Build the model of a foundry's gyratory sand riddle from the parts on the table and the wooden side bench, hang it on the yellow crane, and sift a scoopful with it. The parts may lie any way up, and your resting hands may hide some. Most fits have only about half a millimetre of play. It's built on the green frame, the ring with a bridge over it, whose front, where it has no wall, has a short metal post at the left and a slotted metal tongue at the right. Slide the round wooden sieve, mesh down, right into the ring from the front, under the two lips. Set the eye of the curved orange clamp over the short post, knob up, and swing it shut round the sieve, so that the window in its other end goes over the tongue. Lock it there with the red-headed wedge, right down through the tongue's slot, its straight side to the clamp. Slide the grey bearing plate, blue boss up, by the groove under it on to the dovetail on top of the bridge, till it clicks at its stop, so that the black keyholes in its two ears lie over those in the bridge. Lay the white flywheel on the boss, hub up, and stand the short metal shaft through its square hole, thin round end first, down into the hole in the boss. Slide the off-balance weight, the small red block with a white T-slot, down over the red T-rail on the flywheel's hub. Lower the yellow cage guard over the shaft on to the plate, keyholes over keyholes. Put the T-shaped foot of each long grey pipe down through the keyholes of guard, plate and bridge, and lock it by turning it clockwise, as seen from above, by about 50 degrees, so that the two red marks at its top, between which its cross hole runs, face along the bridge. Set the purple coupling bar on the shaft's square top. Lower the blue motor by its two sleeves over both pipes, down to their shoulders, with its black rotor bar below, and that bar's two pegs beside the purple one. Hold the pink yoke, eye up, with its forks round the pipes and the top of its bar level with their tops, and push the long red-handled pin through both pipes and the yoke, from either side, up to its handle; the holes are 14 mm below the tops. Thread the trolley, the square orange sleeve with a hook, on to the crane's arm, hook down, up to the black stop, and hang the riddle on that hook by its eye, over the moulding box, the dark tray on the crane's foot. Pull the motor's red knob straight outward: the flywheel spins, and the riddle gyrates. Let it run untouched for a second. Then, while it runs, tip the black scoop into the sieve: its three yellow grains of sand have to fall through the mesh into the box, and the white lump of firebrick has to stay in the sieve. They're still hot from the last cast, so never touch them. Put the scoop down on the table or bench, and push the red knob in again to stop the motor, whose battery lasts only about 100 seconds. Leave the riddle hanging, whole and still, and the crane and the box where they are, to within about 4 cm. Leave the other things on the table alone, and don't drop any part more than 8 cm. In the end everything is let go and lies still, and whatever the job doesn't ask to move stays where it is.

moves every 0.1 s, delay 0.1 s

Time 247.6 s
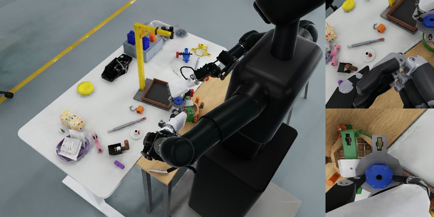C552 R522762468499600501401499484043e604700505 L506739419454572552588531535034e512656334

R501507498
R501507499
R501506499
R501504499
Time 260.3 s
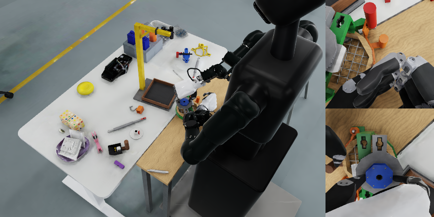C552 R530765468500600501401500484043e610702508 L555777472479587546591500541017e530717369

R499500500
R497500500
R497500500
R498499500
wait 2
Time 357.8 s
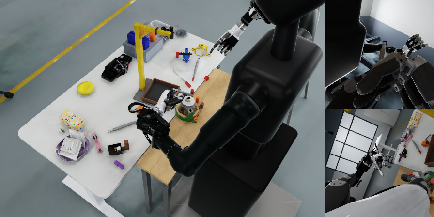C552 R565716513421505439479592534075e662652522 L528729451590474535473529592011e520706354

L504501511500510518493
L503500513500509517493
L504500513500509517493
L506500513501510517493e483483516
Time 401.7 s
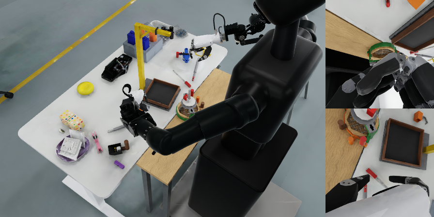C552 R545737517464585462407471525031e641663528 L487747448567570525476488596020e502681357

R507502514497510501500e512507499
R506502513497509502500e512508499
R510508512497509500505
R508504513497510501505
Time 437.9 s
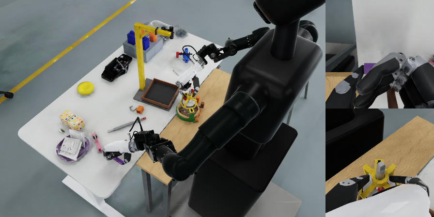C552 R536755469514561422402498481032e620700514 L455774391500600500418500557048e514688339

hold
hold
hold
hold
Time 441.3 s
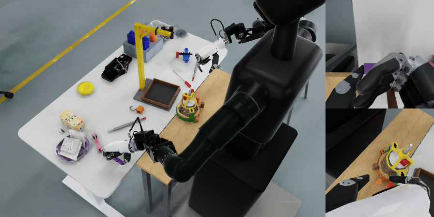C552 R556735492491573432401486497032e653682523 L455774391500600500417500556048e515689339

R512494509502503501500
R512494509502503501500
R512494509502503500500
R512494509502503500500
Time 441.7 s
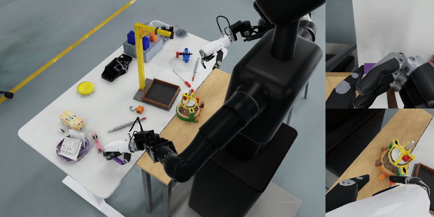C552 R561732495488575435401484501032e659677523 L455774391500600500417500556048e515689339

R511494509502503501500
R512494509502503501500
R512494509502503500500
R512495509
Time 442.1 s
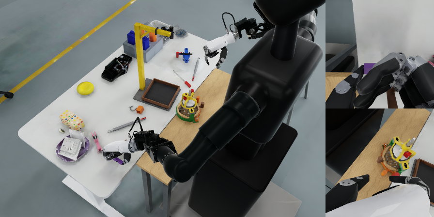C552 R565729498484576437402483504032e663673522 L455774391500600500417500556048e515689339

R507497506
R506497505501502500500
R507495505501502501500
R509496506502502500500
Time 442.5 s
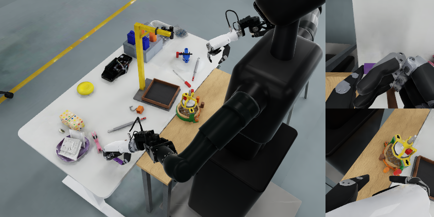C552 R568727500482577438402482506032e666669521 L455774391500600500417500556048e515689339

R508496506501502500500
R507496506
R507497505501502500500
R506497505
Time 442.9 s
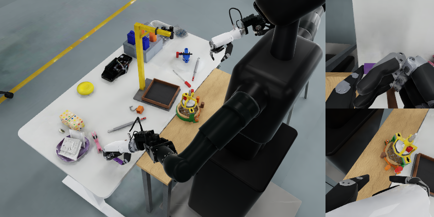C552 R570726502481577440402482508032e669665520 L455774391500600500417500556048e515689339

R505497504
R504497504501501500500
R504498503
R504498503
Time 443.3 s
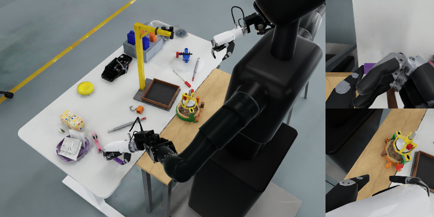C552 R572724504480578441402482510032e670662519 L455774391500600500417500556048e515689339

R504498503501501500500
R504498503
R504498503500501500500
R503498503
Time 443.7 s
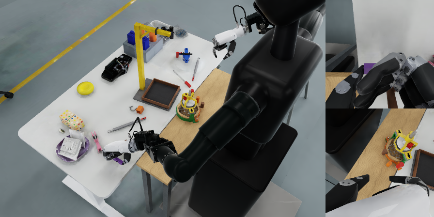C552 R574724505479578442402482511032e671660518 L455774391500600500417500556048e515689339

R503498503501502500500
R504498504
R504498503
R504498503
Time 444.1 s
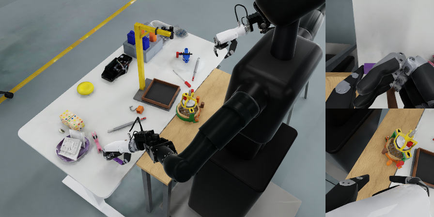C552 R575723505478579442403481512032e672658517 L455774391500600500417500556048e515689339

R503498503
R501499502
hold
hold
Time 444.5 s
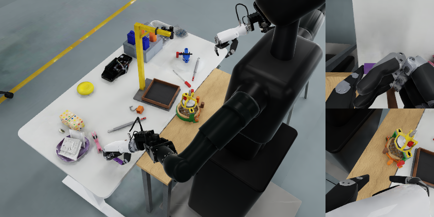C552 R576722506478579442403481512033e672657517 L455774391500600500417500556048e515688338

hold
L508484508506499494490
L517468517512498489490
L518459521514499488490
L520461521513499488490
L519462522513499488490
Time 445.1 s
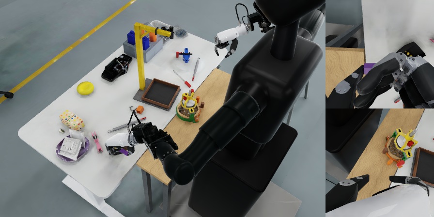C552 R576722506478579442403481512033e672657517 L462762398516597517416504554048e515681334

L520463523514500487490
L520464523513500487490
L521465523513500488490e503488493
L522466526513500488490e503492495
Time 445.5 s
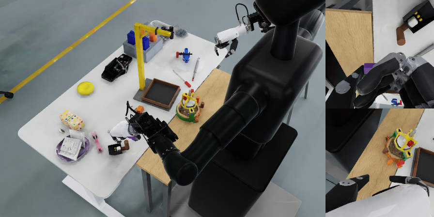C552 R576722506478579442403481512033e672657517 L472748408534587535417510554048e515673331

L524469526513500487490
L525470528513501487490
L525470529513501487490
L523475527512501489490
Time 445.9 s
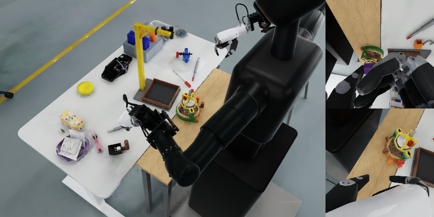C552 R576722506478579442403481512033e672657517 L482735419550570551419516557048e516671330

L520480524510501491490
L519483522509501491490
L519484523509501491490
L520485525509501491490
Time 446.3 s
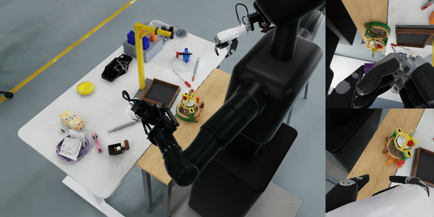C552 R576722506478579442403481512033e672657517 L491728429560554559422520560048e515672330

L521485524509501491490
L521486525509501491490
L521487526509500491490
L522487526509501491490
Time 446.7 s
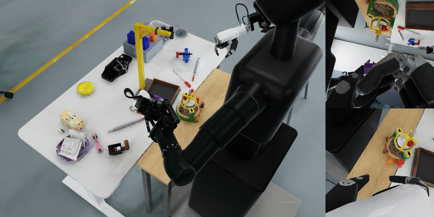C552 R576722506478579442403481512033e672657517 L500722439567538564426522563048e514677333

L514492515506501495490
L514493516506500495490
L520492523507501492490
L524490527508502490490
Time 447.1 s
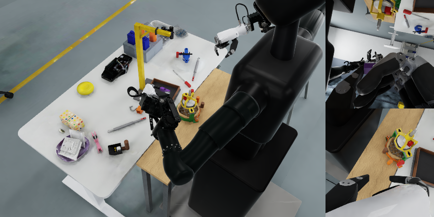C552 R576722506478579442403481512033e672657517 L507719447570525567429523566048e514682336

L514493518506500494490
L514494517506500495490e497507509
L520493522507501493490e497511513
L525491527508502491490
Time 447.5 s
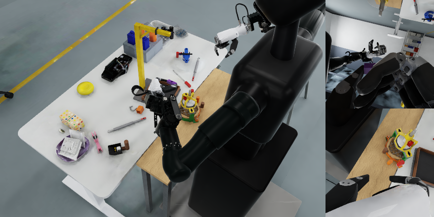C552 R576722506478579442403481512033e672657517 L514716455573511568432524569048e513688341

L516494518506501494490
L515495518506501494490
L519494523507501492490
L524493528508501491490
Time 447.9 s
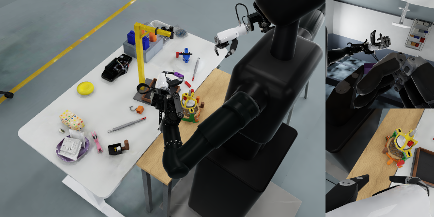C552 R576722506478579442403481512033e672657517 L522713464574497567436524573048e514694347

L515495519505501495490
L515495518505501494490
L519494523507501493490
L523494526508501492490
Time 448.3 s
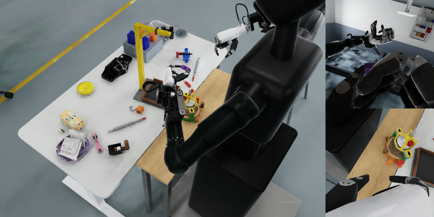C552 R576722506478579442403481512033e672657517 L529711473574484565439523576048e515701354

L515496518505501494490
L512497515504501495490
L512497515504501496490
L512497514504501496490
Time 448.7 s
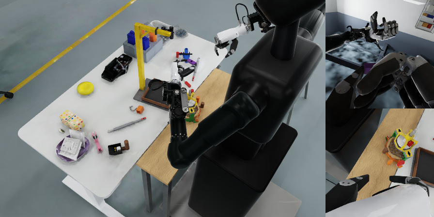C552 R576722506478579442403481512033e672657517 L536709480574473562442523578048e518707361

L508498511504500497490
L506498509503500497490
L506499507502500497490
L505499506
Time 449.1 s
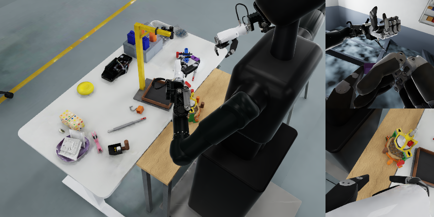C552 R576722506478579442403481512033e672657517 L540709484573467560444521580048e520710365

L504499506501500498490
L504499506502500498490
L504499506
L502500504
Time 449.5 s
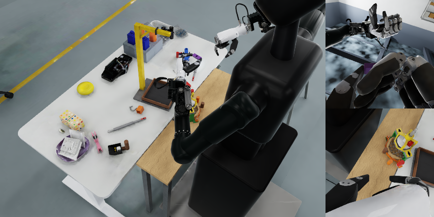C552 R576722506478579442403481512033e672657517 L542708487572464559445521580048e521711367

hold
hold
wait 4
R504500495496501499500
R507500490492501498500
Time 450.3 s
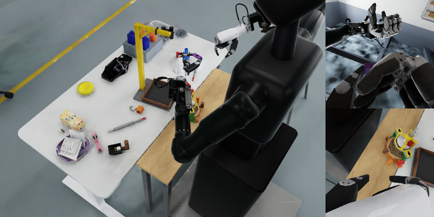C552 R576722506477578442403482513033e672657517 L542708487572464559444521580048e522711368

R510501487491500497500
R509501488491500497500
R507501488487500496500
R505500488483501494500
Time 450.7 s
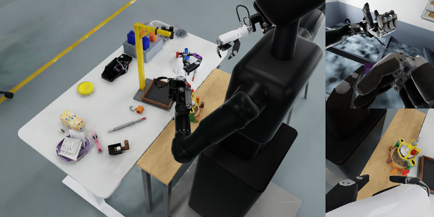C552 R578722501480570432402487516033e673656517 L542708487572464559444521580048e522711368

R502500489482501494500
R500499489482501495500
R499498489482501495500
R499498489482501495500
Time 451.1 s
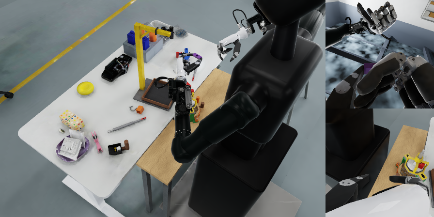C552 R580721497484552416402500519033e671660518 L542708487572464559444521580048e522711368

R498498490482501496500
R497499491482501495500
R497499491481500495500
R496499491482500495500
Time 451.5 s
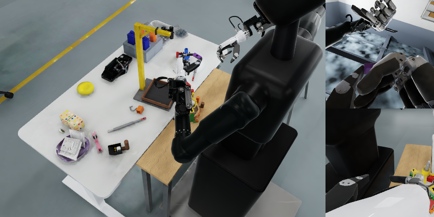C552 R579720493485529405403513519033e669666519 L542708487572464559444521580048e522711368

R495499492482501495500
R495498492482501495500e496523499
R496498492482501495496e496524498
R498502490480501494500
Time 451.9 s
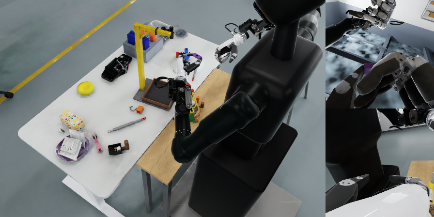C552 R577719491485505401404525515033e667673520 L542708487572464559444521580048e522711368

R496501492481501495500
R495500492481501495500
R494499493482501495500
R494499493482501495500
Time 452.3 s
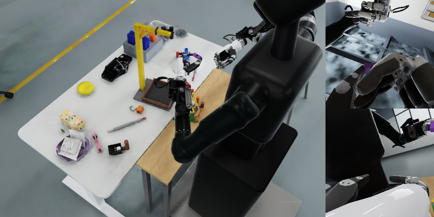C552 R576719488483479404407536509033e664681519 L542708487572464559444521580048e522711368

R493499493482501495500
R493499493482501494500
R493499494482501495500
R493499494482500495500
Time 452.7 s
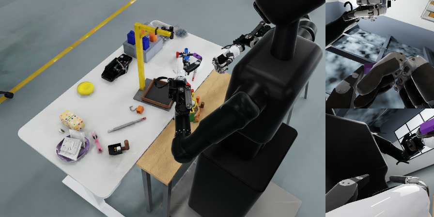C552 R573718486478456413411545500033e661686519 L542708487572464559444521580048e522711368

R493499494481500495500
R492498495482501495500
R492499495482501495500
R492499495482501495500
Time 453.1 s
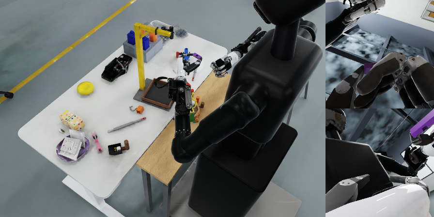C552 R570717484472436428414550488033e657691518 L542708487572464559444521580048e522711368

R491499494482500495500
R491498495482500495500
R490498495483501495500
R490498495483501495500
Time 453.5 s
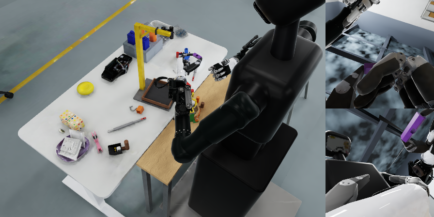C552 R567717483466422448418552476033e654695517 L542708487572464559444521580048e522711368

R490498496482500495500
R490497496482500496500
R489497496482501496500
R488498496482500495500
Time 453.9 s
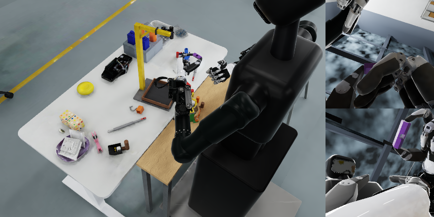C552 R562716482458414471421550464033e650697517 L542708487572464559444521580048e522711368

R488497497483500495500
R488496498484500496500
R492497497489500498500
R493497497491500499500e501509493
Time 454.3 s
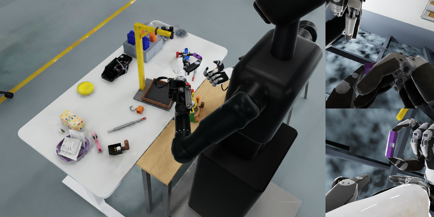C552 R558715482452413492424546453033e646699516 L542708487572464559444521580048e522711368

R493499499490500497500e504510492
R494502498490500496500
R494501498492500497500
R494500499494500498500
